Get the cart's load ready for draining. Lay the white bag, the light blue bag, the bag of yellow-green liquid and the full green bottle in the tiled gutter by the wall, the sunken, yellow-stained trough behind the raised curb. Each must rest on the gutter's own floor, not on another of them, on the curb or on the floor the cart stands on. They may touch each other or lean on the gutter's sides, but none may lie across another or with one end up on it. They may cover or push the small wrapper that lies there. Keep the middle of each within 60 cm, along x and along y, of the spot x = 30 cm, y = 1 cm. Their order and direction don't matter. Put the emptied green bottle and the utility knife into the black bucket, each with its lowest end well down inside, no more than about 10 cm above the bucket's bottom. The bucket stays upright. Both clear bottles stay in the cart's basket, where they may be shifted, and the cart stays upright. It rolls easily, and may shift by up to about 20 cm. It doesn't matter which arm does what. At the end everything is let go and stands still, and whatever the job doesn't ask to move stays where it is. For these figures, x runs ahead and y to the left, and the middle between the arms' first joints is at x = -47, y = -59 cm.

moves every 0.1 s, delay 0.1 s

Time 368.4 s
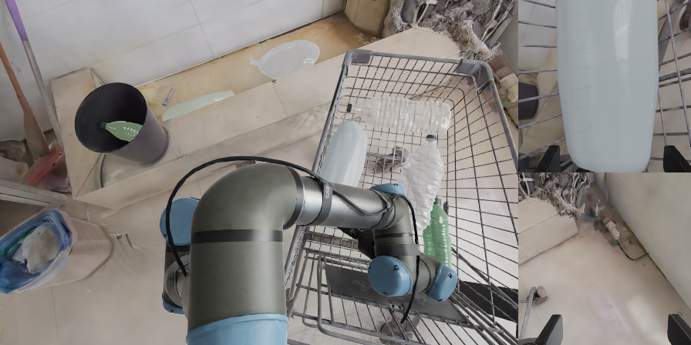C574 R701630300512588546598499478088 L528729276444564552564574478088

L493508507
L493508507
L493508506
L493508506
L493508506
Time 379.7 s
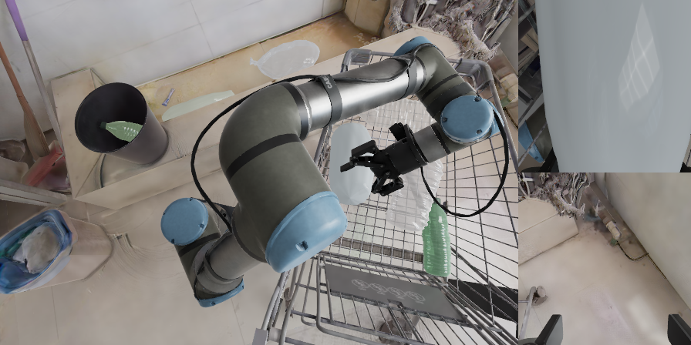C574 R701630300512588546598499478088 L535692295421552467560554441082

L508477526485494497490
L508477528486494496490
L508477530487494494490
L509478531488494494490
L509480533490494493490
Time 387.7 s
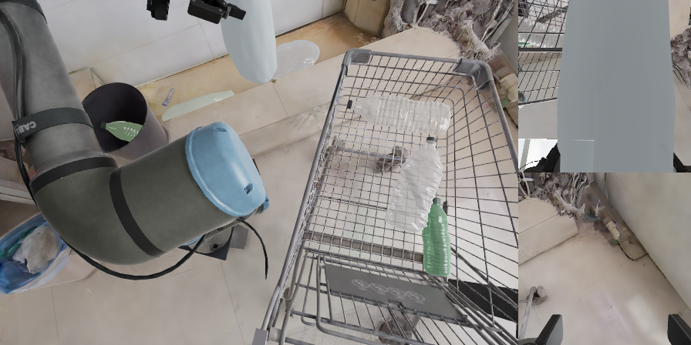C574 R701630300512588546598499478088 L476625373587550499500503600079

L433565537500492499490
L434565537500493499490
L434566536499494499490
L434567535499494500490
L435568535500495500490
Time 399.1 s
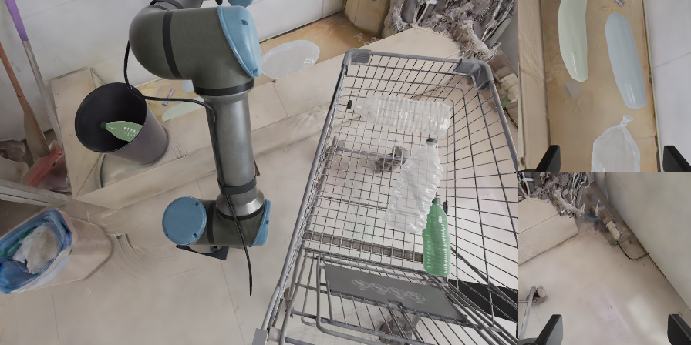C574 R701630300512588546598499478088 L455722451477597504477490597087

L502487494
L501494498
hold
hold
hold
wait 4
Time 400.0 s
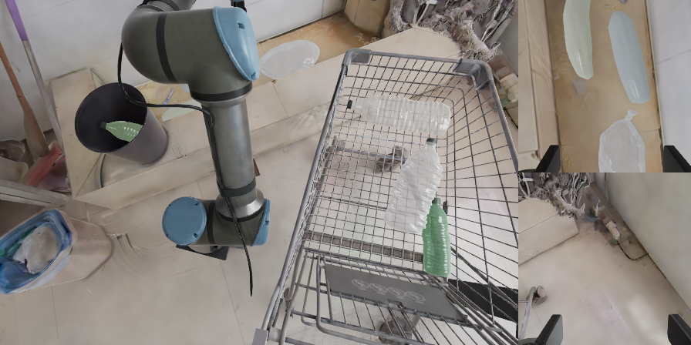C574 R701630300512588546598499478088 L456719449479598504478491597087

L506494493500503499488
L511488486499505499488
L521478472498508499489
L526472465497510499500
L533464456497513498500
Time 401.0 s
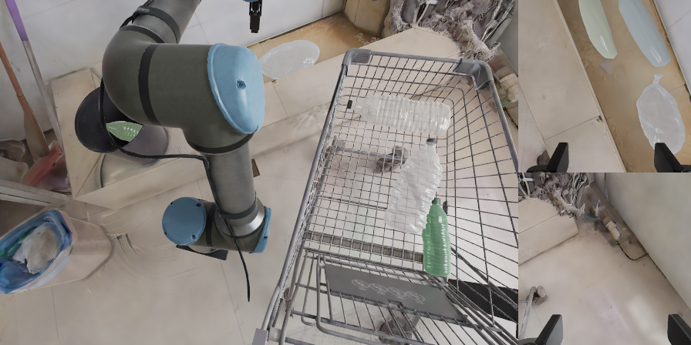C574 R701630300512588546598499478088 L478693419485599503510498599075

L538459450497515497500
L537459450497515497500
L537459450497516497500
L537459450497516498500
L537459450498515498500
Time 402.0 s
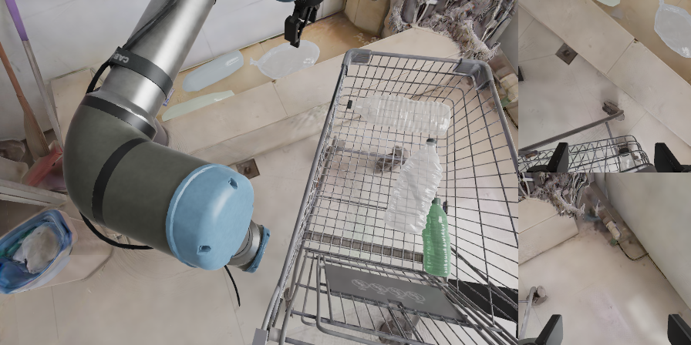C574 R701630300512588546598499478088 L513654372495600501556502583075

L540472445500516496500
L541475443500516496500
L542483440500516495500
L542489439500516495500
L542498439501516495500
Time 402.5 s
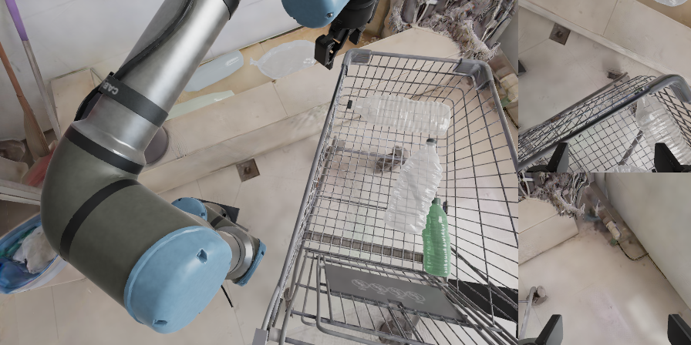C574 R701630300512588546598499478088 L533643343503600501577497564075

L542503439501516495500
L541511439502516495500
L541516439502515494500
L539524440503514494500
L538527441502514494500
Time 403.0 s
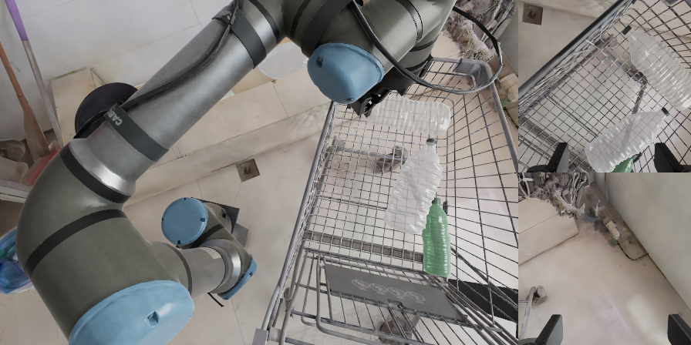C574 R701630300512588546598499478088 L550648318512599502589488545075

L537531441503514495500
L537531442503513495500
L536534442504512495500
L536534443504512495500
L536534443504513495500
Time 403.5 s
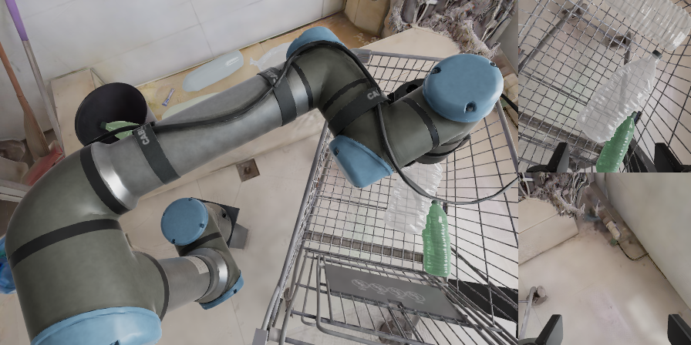C574 R701630300512588546598499478088 L567662290522597505594478524075

L536534443504513495500
L535537444505512495500
L535540446505511495500
L532545455505510495500
L528548463504508495500
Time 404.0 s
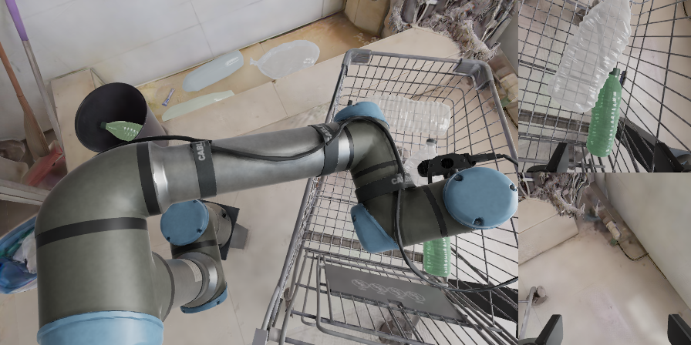C574 R701630300512588546598499478088 L584678266532595507595468504075

L522551474504506495500
L519551481503504495500
L515553489503503495500
L514554493502502496500
L512553497502501497500
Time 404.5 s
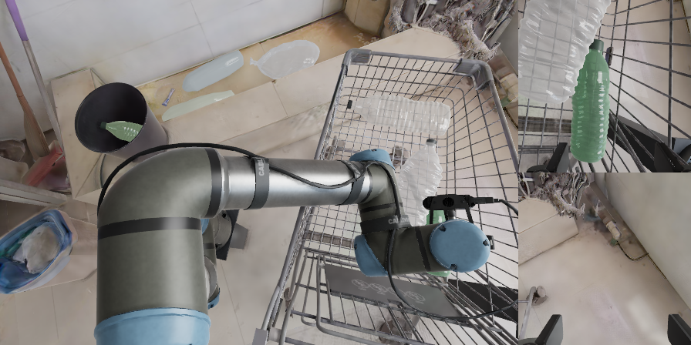C574 R701630300512588546598499478088 L593700257541591509591460496075

L512551499502501497500
L509540499502500498500
L507531499502500498500
L503516499
L500509500
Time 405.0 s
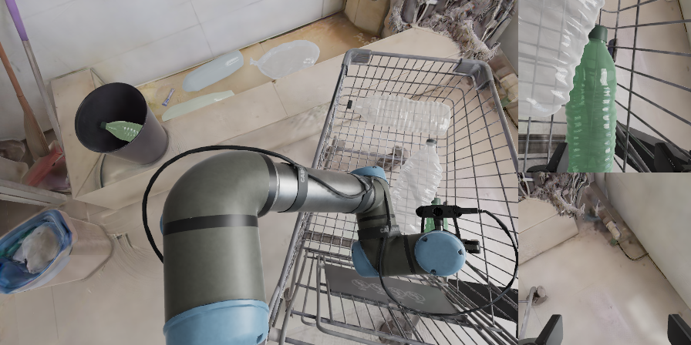C574 R701630300512588546598499478088 L597716257545589511589456494075

L498503500
L499503500
L499502500
L499502500
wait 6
L500510499
L500519499499501499500
L500528499
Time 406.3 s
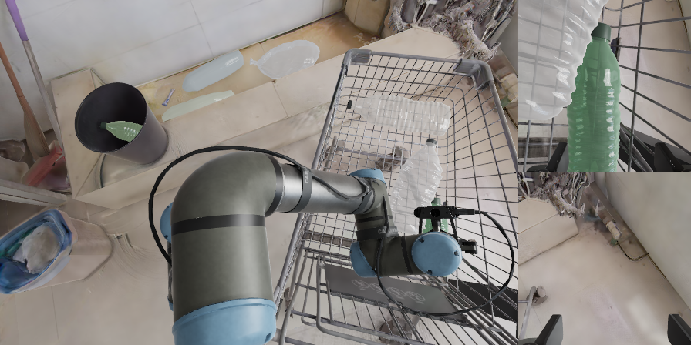C574 R701630300512588546598499478088 L597720257545589511590456494075

L500530499498501498500
L501526499
L502520500
L504514501
L506512501
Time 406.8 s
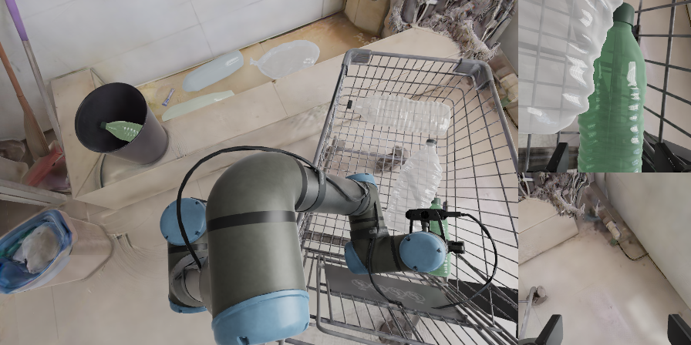C574 R701630300512588546598499478088 L597731257546588509589454494075

L507511501
L507511501
L505509501
L504507501
L502507501
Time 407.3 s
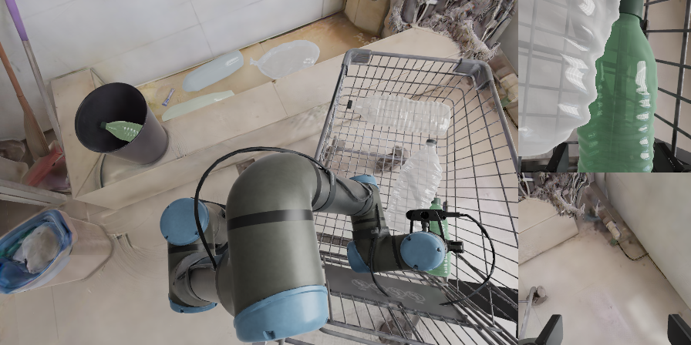C574 R701630300512588546598499478088 L599736257546588509589454494075

L502507501
L501507501
L500508501
L499506501
L499503501
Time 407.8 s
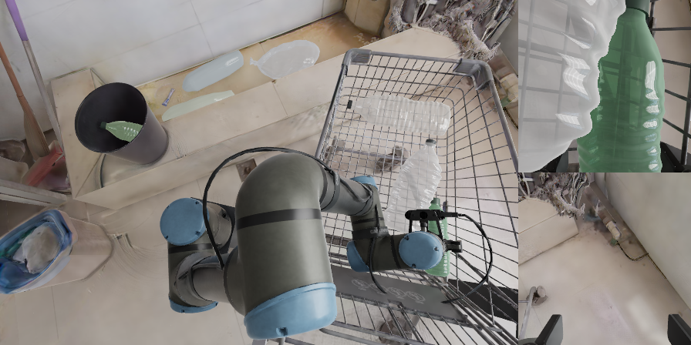C574 R701630300512588546598499478088 L600739257546588509589454494076

hold
hold
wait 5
L500499500500500500494
L500499500500500500494
L500498500500500500490
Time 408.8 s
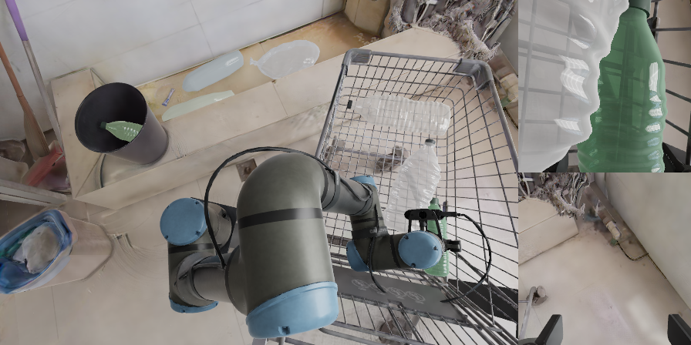C574 R701630300512588546598499478088 L599739258546588509589454494070

L500497500
L501497500500500500460
L500499500500500500460
L501499500500500500460
L501499500500500499460
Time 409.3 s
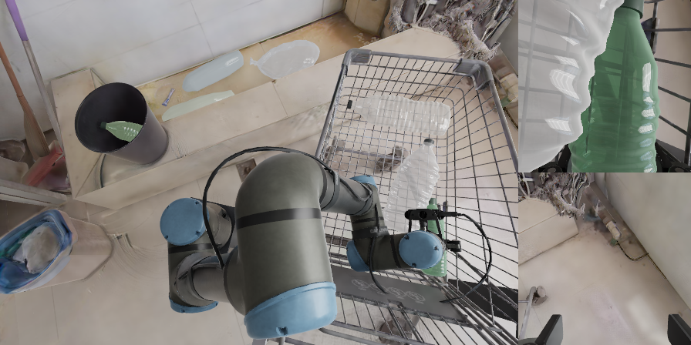C574 R701630300512588546598499478088 L599739258546588509589455494063

L501499500500500500460
L501499500500500500460
hold
hold
hold
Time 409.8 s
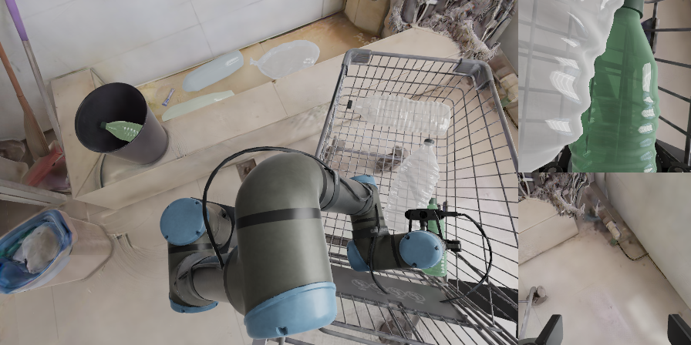C574 R701630300512588546598499478088 L599739258546588509589455494063

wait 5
L500489500
L500479500
L499470501
L499468501
L497466505
L496464509499499501490
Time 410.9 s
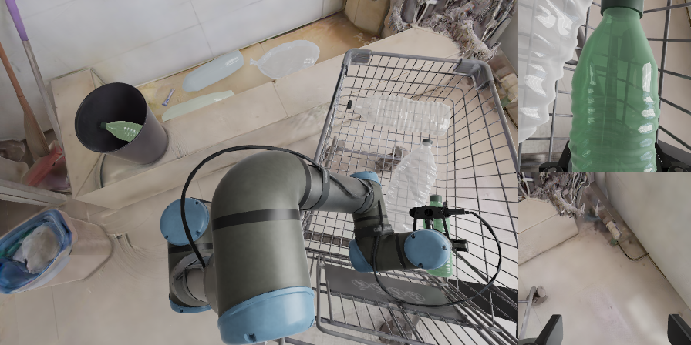C574 R701630300512588546598499478088 L599727258546588509589455494063

L490458520497497503490
L485451528496496506490
L483443538496494507490
L483440540495493508490
L482440543495491507490
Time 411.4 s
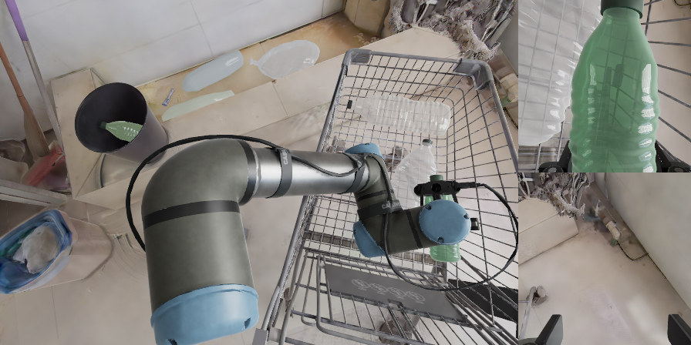C574 R701630300512588546598499478088 L593704271537593507593463503063

L480441544494491507490
L476446546495489507490
L473448548494488507490
L468454550495487507490
L466456551495486506490
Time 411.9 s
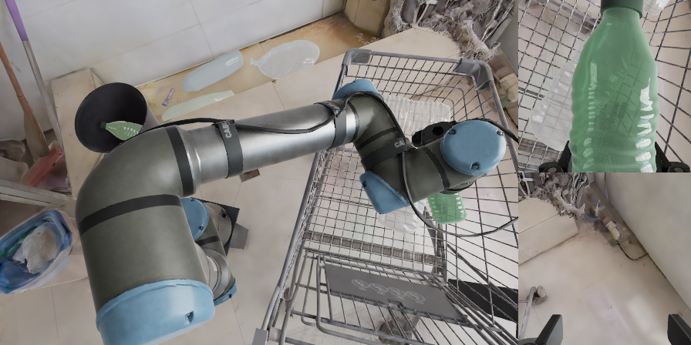C574 R701630300512588546598499478088 L582680293525597504594475522063

L461462552495485506490
L459464552495485505490
L455469553496484505490
L454471553497484505490
L453473553497483505490
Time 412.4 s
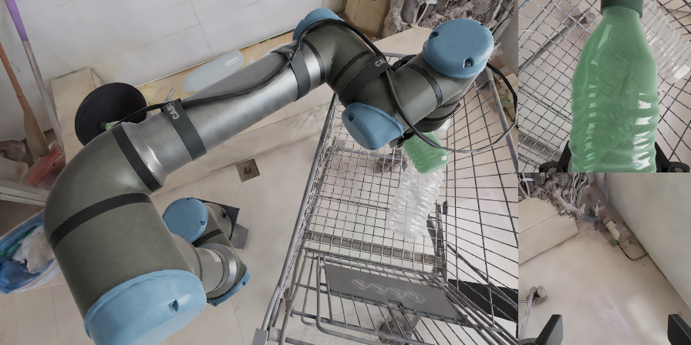C574 R701630300512588546598499478088 L562664317515599503587485546063

L453473553497484505490
L452474553497484504490
L452474553497484505490
L452479555497483504490
L453483556497482504490
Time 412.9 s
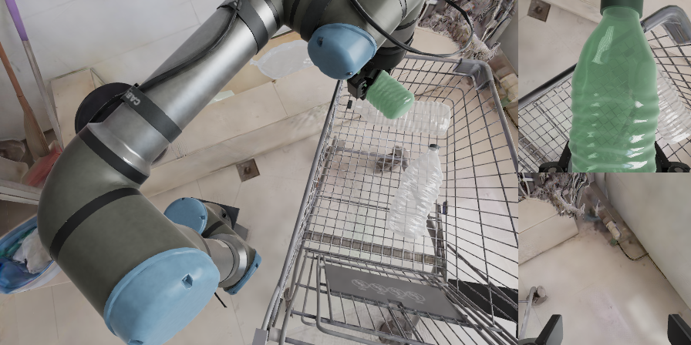C574 R701630300512588546598499478088 L541652342507600501573494568063

L454495559497482504490
L456501560496482504490
L460513562496481503490
L462519562496481502490
L467530560496481501490
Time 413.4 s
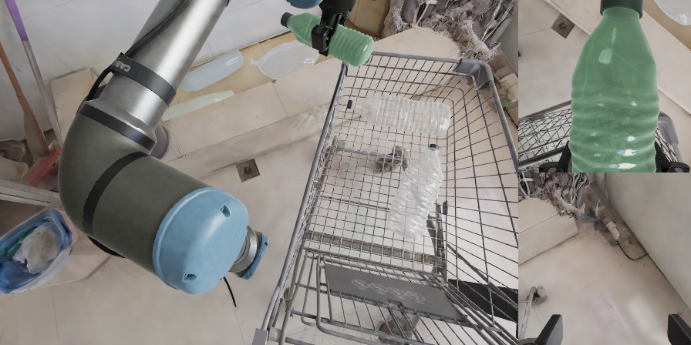C574 R701630300512588546598499478088 L521654371502600497550501587063

L470535559495482500490
L475543556495482499490
L478546555495483499490
L479549554495484500490
L479549554495484500490
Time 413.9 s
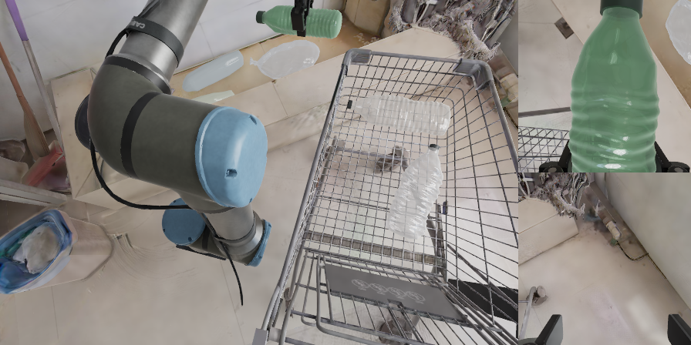C574 R701630300512588546598499478088 L509672397504599491524508597063

L479549554495484500490
L479548553495483500490
L482543548495485500490
L484538541495487500490
L489528529496492500490
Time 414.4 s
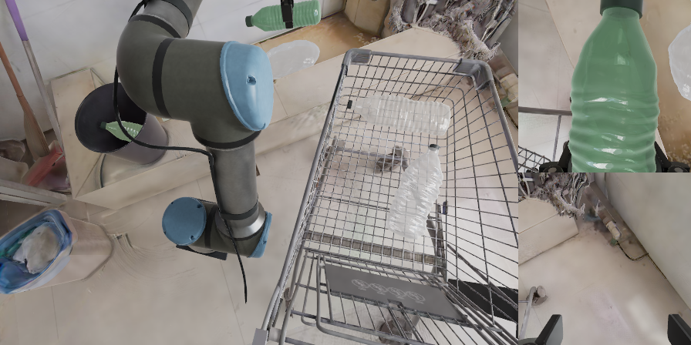C574 R701630300512588546598499478088 L501693420507599485500515599063

L491521521497494501490
L496510509499497500490
L498505503
hold
hold
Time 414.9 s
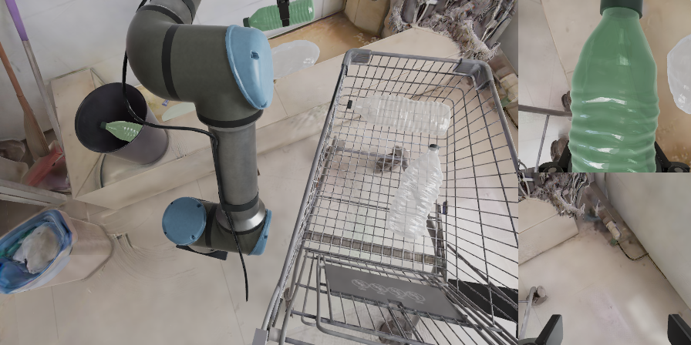C574 R701630300512588546598499478088 L499698425508598483495517598063

hold
L497506507499498500490
L494513515498495501490
L489527529497491501490
L486535536496489501490
L483547544494487501490
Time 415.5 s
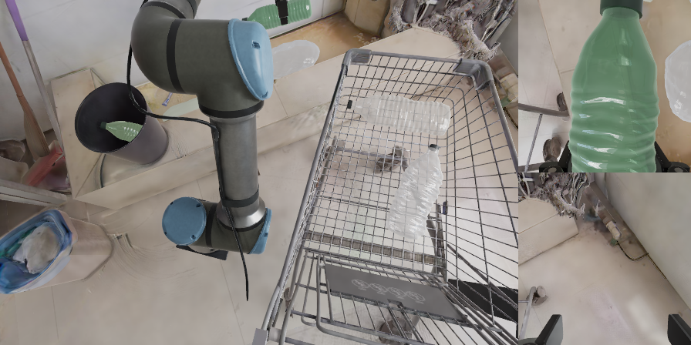C574 R701630300512588546598499478088 L495705434508598481485520597063

L483552545493486501490
L485561542493487501490
L487564537493488500490
L492570528493491500490
L495572522492492500490
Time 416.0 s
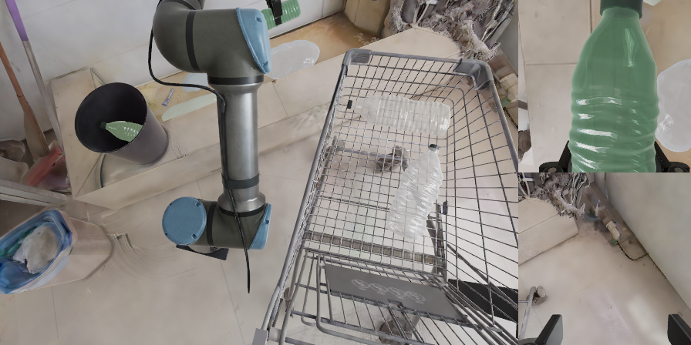C574 R701630300512588546598499478088 L489732453512595473467530590063

L502575509492495499490
L505576503492497498490
L508576495493499497490
L509575494494500497490
L509573490494500498490
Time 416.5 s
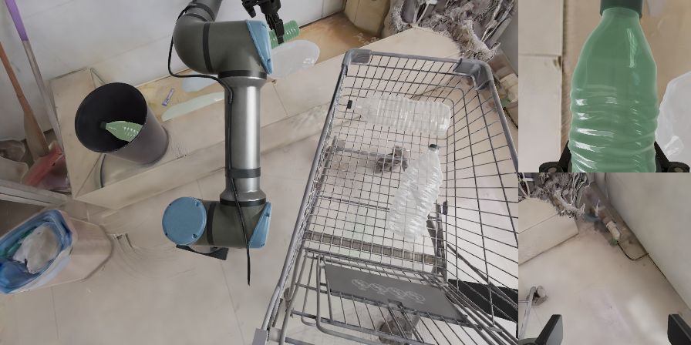C574 R701630300512588546598499478088 L491766454516591463464541584063

L509571490495500498490
L507566490496500499490
L506562490
L505560489
L505560488
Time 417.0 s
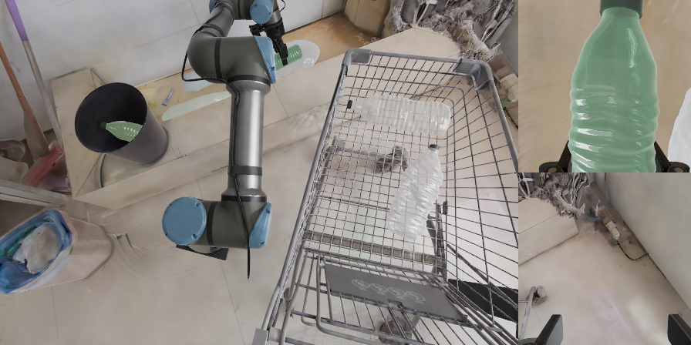C574 R701630300512588546598499478088 L494795450517589458465545582063

L504557488
L504553489
L503547491
L503544492
L502539494
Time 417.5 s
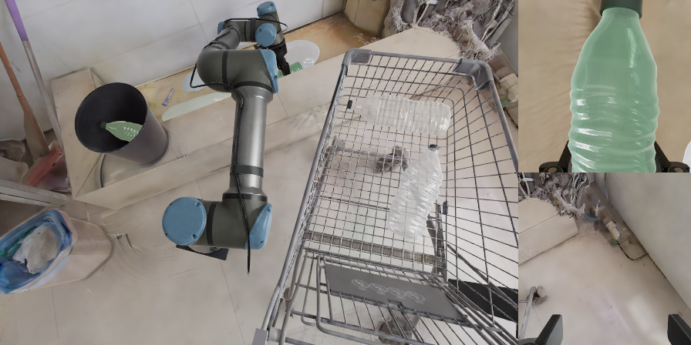C574 R701630300512588546598499478088 L495818446517589458465545582063

L502535495
L502528496
L502522496
L502518496
L501517496
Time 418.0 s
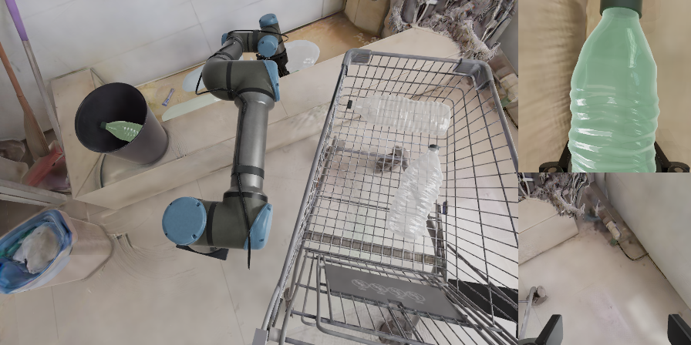C574 R701630300512588546598499478088 L496829444517589458465545582063

L501512497
L501506498
L501502499
L501502499
L500502499
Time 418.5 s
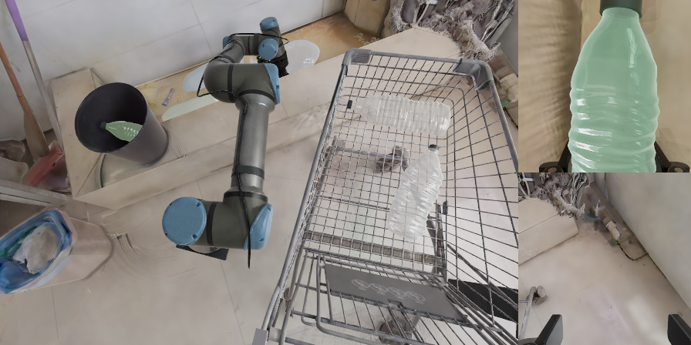C574 R701630300512588546598499478088 L496832444517589458465545582063

L500501499
hold
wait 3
L500500500500500500518
L500500500500500500518
L500500500500500500518
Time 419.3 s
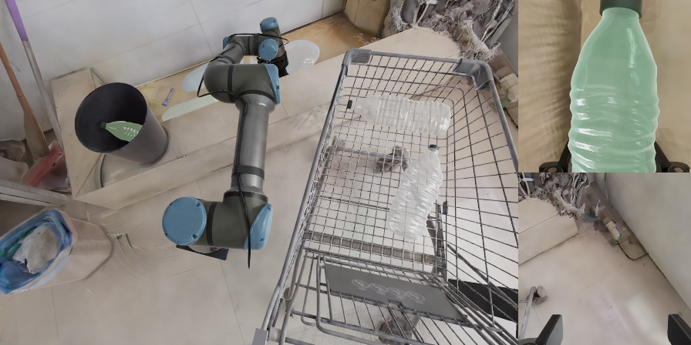C574 R701630300512588546598499478088 L496832444517589458465546582067

L500500500500500500512
L499490501
L499479502
L498463505
L498455507
